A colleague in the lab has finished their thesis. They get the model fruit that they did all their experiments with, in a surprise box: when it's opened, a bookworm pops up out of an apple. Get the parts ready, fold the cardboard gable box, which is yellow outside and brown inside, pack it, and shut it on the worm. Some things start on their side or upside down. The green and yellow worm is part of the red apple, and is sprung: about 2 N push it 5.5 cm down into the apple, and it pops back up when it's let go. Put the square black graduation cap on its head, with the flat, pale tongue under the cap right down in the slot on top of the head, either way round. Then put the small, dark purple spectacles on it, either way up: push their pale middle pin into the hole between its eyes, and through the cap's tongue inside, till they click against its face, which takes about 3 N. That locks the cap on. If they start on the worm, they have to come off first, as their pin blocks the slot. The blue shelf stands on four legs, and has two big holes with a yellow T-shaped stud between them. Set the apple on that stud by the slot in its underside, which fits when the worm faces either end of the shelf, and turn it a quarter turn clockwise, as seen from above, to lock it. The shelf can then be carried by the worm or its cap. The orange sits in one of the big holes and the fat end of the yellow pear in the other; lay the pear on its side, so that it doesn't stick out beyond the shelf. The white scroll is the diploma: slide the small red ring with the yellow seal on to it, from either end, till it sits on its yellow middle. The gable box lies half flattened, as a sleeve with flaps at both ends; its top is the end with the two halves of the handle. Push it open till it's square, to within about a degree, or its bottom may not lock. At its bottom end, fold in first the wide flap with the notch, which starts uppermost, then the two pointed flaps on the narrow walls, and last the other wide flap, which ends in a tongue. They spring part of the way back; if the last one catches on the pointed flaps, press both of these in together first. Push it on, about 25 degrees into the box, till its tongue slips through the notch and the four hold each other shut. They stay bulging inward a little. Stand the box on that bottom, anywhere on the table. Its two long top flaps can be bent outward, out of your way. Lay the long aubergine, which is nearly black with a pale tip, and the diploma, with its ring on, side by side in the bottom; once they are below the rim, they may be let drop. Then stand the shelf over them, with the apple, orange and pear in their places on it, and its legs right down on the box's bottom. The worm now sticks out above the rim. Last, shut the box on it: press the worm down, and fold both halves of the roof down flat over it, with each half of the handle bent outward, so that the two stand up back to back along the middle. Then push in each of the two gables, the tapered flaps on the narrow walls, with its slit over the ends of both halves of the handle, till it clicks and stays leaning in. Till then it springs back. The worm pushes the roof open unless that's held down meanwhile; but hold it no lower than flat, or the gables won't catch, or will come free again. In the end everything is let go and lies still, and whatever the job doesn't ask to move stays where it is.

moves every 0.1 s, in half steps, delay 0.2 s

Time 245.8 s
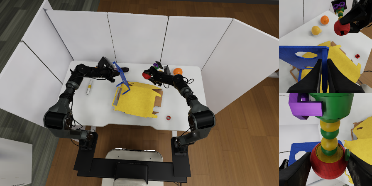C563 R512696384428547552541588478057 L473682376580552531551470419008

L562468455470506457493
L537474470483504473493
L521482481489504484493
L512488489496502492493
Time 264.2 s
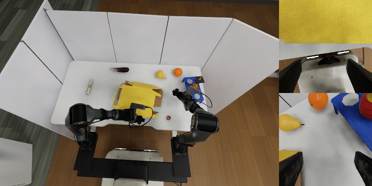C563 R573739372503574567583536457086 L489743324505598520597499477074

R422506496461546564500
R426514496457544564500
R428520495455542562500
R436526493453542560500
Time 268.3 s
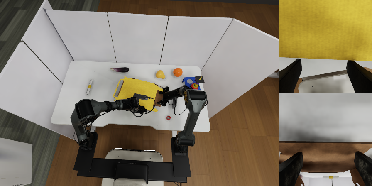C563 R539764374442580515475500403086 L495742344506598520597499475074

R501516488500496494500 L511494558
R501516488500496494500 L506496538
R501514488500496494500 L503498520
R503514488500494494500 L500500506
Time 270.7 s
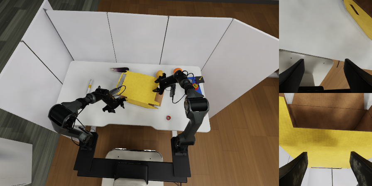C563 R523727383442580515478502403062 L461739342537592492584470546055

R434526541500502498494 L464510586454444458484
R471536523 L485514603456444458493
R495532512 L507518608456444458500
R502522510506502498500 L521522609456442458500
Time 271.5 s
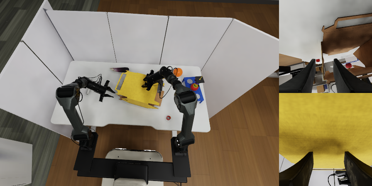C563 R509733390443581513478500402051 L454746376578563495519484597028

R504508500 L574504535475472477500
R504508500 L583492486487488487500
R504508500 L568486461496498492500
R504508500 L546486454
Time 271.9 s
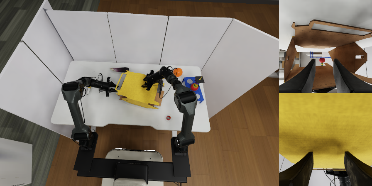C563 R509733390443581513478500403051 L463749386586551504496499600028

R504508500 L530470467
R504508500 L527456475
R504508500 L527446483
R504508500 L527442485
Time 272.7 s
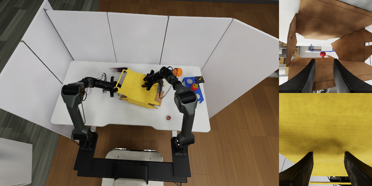C563 R509733391443581515477501403051 L470737381586550506494499600028

R502508498 L547452478
R502508498 L553458475
R502508498 L559468475
R502508498 L561476475
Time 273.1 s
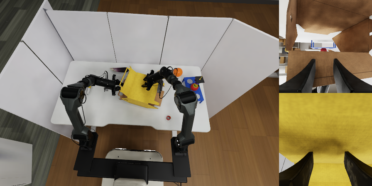C563 R509733391443581515477501403051 L475730379586550505495499600028

R502508498 L545484482
R502508498 L529488487
R502508498 L518490489
R502508498 L514490489
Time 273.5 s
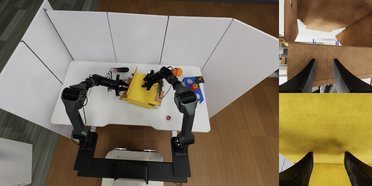C563 R509733391443581515477501403051 L481728378586551504496499600028

R502508498 L514490489
R502508498 L513492487
R502508498 L511494487
R502508498 L508496490
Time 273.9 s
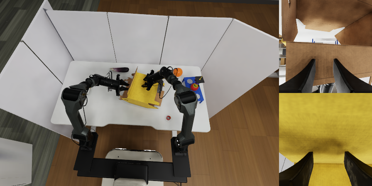C563 R509733391443581515476501403051 L482727378586551505495498600028

R502506498 L504498494
R500506498 L504498494
R500506498 L504498494
R500506498 L504498494
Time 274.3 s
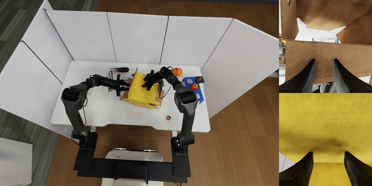C563 R509733391443581515476501403051 L482727377586551505495498600028

R500506498 L504498494
R500506498
R500506498
R500506498
R500506498
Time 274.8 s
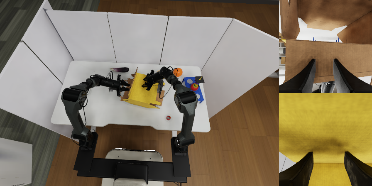C563 R509733391443581515476501403051 L483727377586551505496498600028

R500506498 L480502505
R500506498 L465502512
R500506498 L444518503502510506500
R500506498 L430540493507518512500
R500506498 L435564475513534521500
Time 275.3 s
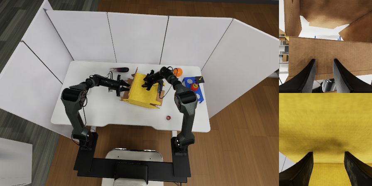C563 R509733391443581515476501403051 L481725375587549501498500600028

R500506498 L446580459517546525500
R500506498 L458576460517544523500
R500506498 L466564468517538519500
R500506498 L475544487513522513500
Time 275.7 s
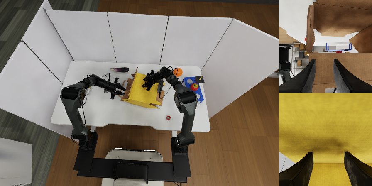C563 R509733391443581515476501403051 L474734368581556486520496598028

R500506498 L482528499508512510500
R500506498 L486520507504504508500
R500506498 L488516511504500506500
R500506498 L489516513504500506500
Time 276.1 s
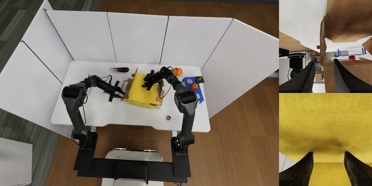C563 R509733391443581515476501403051 L472738365578560480530493595028

R500506498 L489516513504498506500
R500506498 L489514513504498504500
R500506498 L491510512504498504500
R500506498 L492506510
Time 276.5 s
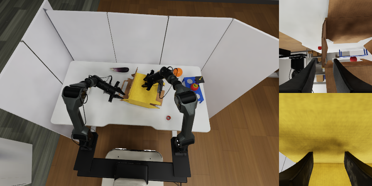C563 R509733391443581515476501403051 L472739365577560479531494595028

R500506498 L494502508
R500506498 L496502504
R500506498 L498500502
R500506498
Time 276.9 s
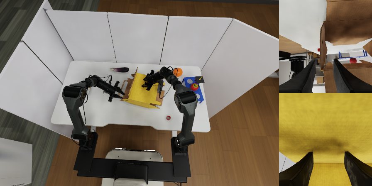C563 R509733391443581515476501403051 L471739366576562480531493595028

R500506498
R500506498
R500506498 L516508491500496500500
R500506498 L531518482500494500500
R500506498 L547532476500492498500
R500506498 L563538473
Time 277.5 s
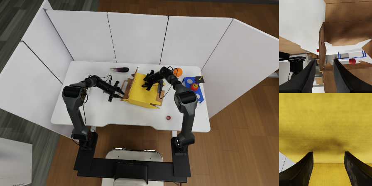C563 R509733391443581515476501403051 L472741366576563482529492595028

R500506498 L565542477
R500506498 L563544479
R506490496 L555540481
R512476493 L549534482
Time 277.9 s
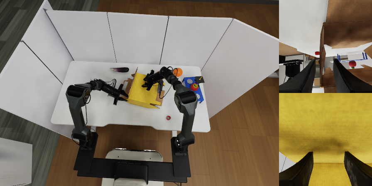C563 R509733391443581515476501403051 L481747363577562484527491596028

R518462491 L531522486498498500484
R522450493 L518510489498498500484
R518450495 L508504492496500500480
R510452500 L504502490496500498487
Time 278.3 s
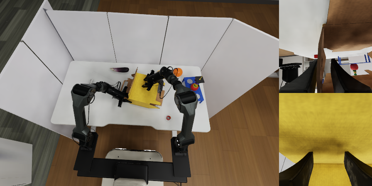C563 R511733390444582513478500403051 L486751362577562484527491596013

R502454504504502506500 L504500492
R498456506504502506500 L504502490
R498456506506502506500 L504502490
R498456506506502506500 L504502492
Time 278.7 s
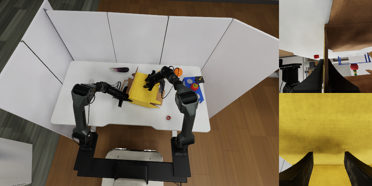C563 R512733389445583512478500402051 L486751362577562484527490596002

R498464504504502506500 L502502492
R498476502 L502502492
R498488500 L502502492
R498496500 L502502492
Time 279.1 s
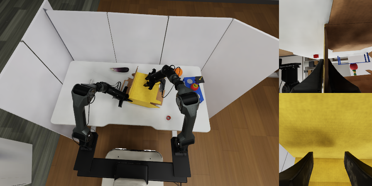C563 R512728390444582514478502403051 L487751362577562485526491596002

L500502494
L500502494
L500502494
L500500496
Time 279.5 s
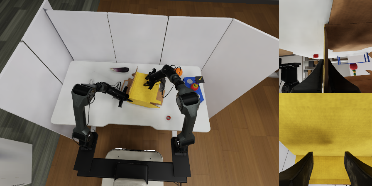C563 R512727390443581514477501403051 L487751362577562485526491596002

hold
hold
hold
hold
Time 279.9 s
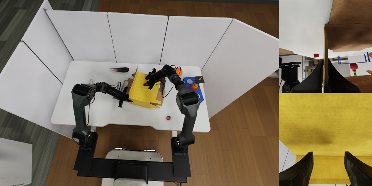C563 R512727390443581514477501403051 L487751361577561484526492596002

R528488493500504498494 L498500502492500500498
R555476487500510498494 L496498504484500501498
R598482463498516498460 L490496496484502491498
R625496444498520496460 L481496489487502481498
R635512424496522496470 L477496481491500472498
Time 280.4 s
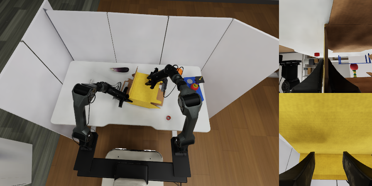C563 R519723388444581518472502404031 L487751360578559479527498596002

R632516414498522496490 L475494479492498468498
R604516423500518498500 L484494491497498476498
R579516434502514498500 L490496502501498488498
R542512462502508498500 L494498510504496496498
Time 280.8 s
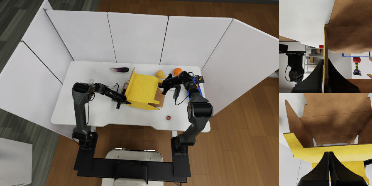C563 R541724374447582522460499408000 L484751355585545474528501596002

R517510483 L497498512506496498498
R506508498 L497498514506496498498
R504506500 L497498514506496498498
R504506500 L497498512
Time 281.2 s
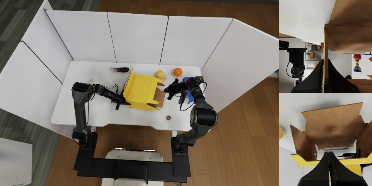C563 R546725370448582524457500409000 L484751355586544474528501596002

R502506500 L498498510
R502506500 L498498510
R502504500 L498498510
L498498508
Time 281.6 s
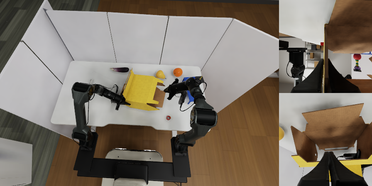C563 R546725370449582525457500410000 L484751355586544475528501596002

L500498506
L500498506
L500498504
L500498504
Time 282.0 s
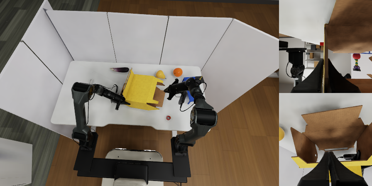C563 R546725370449582525457500410000 L483751356587544476527499596002

hold
L500500504
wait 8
R466496508
R435492515
R411486522
R405484527
R419502524
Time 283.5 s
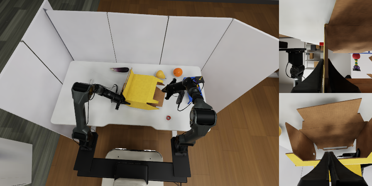C563 R536723371448582525457501409000 L483751356587544476527499596002

R431520523500504500500
R463542516
R486556511
R492562504
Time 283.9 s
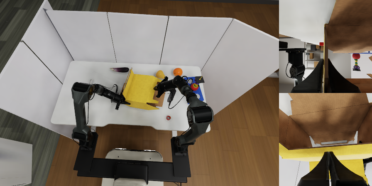C563 R527725374449582526457501410000 L483751356587544476527499596002

R488564503
R490548500
R492530498
R512508461
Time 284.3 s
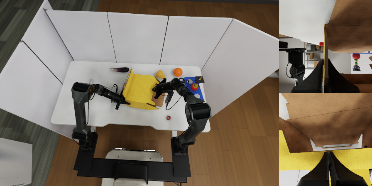C563 R526733375449581528455502411000 L483751356587544476527499596002

R531492428494496498500
R531496392
R522504375
R510524363
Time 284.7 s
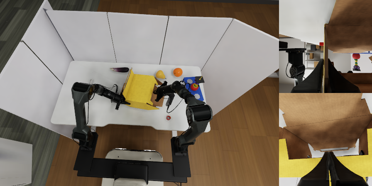C563 R530733367449582527455501411000 L483751356587544476527499596002

R506532370
R501544396
R496556414
R492562464
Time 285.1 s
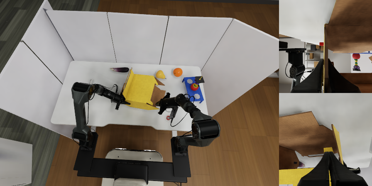C563 R532738344449583524456499410000 L483751356587544476527499596002

R492560504
R492540550
R493524570
R480512583
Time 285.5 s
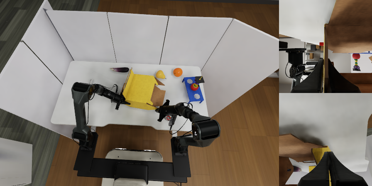C563 R531747342449582526456501410000 L483751356587544476527499596002

R468512584
R449514572
R435516563 L502498494
R450510542 L504500490502506500498
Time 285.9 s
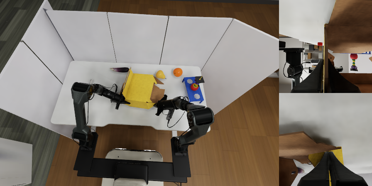C563 R527749354449582525457501410000 L483751358587544478524500597002

R471506521 L504500490502506500498
R486502509 L504500492
R490500506 L504498492
R490500506 L504498492
